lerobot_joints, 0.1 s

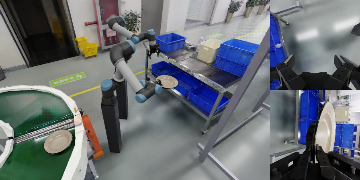R joints -216 -71 108 42 28 12, 512 -242 304, 59 66 -47, 31 35 89, 8. L joints -210 -105 119 -119 -91 36, 437 195 377, 21 -15 -97, -90 -41 -14, 85. Camera 409 -1406 1165, -10 77 -62, 99 12 0
{"right_j1.pos": -216.3, "right_j2.pos": -70.6, "right_j3.pos": 107.6, "right_j4.pos": 42.5, "right_j5.pos": 28.5, "right_j6.pos": 11.6, "right_grip.pos": 9, "left_j1.pos": -210.0, "left_j2.pos": -105.2, "left_j3.pos": 118.8, "left_j4.pos": -118.7, "left_j5.pos": -91.1, "left_j6.pos": 36.0, "left_grip.pos": 100}

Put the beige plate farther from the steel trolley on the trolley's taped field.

{"right_j1.pos": -216.3, "right_j2.pos": -70.6, "right_j3.pos": 107.6, "right_j4.pos": 42.5, "right_j5.pos": 28.5, "right_j6.pos": 11.6, "right_grip.pos": 0, "left_j1.pos": -213.3, "left_j2.pos": -100.1, "left_j3.pos": 120.9, "left_j4.pos": -133.4, "left_j5.pos": -91.1, "left_j6.pos": 45.2, "left_grip.pos": 100}
